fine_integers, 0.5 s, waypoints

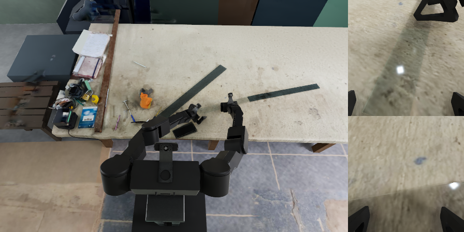R 641 -412 17, 72 11 -69, 15 -99 0, 73. L 566 -221 21, 49 -74 -45, -83 -56 0, 99. Camera -190 -35 1278, 50 1 -87, 2 -100 0
64127,-41214,1693,-28192,-2110,-12156,7279,56591,-22118,2110,20460,-10909,12581,9905

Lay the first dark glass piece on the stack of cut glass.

63498,-41144,698,-28324,-2123,-11574,7246,56187,-21926,910,20462,-10958,12506,9905
